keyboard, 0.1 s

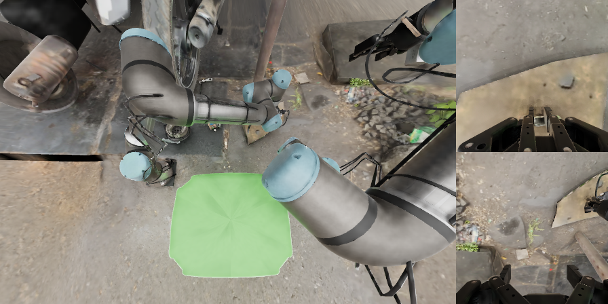R 486 331 470, 2 88 48, -100 2 0, 88. L 217 701 449, 0 100 0, -94 0 -35, 20. Camera 744, -1 95 32, 100 1 0

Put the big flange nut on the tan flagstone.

L> z13
